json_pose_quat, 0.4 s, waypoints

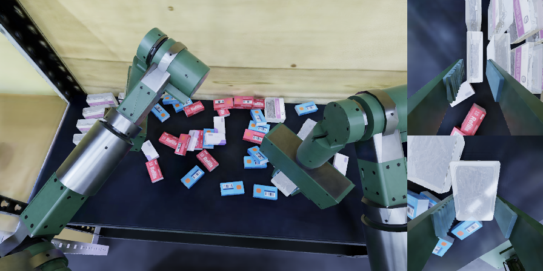R 404 -163 23, 6 -5 -100, -72 -69 -1, 49. L 491 210 48, -3 41 -91, 99 12 2, 33. Camera 233 -5 547, 47 6 -88, 6 -100 -3
{"right": {"position": [0.404, -0.163, 0.023], "rotation": [0.011, 0.919, -0.392, 0.038], "gripper": 0.049}, "left": {"position": [0.491, 0.210, 0.048], "rotation": [0.154, -0.648, -0.732, -0.146], "gripper": 0.033}}

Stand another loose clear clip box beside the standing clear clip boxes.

{"right": {"position": [0.416, -0.145, 0.074], "rotation": [-0.054, 0.854, -0.518, -0.008], "gripper": 0.006}, "left": {"position": [0.475, 0.160, 0.094], "rotation": [0.017, -0.720, -0.670, -0.178], "gripper": 0.040}}
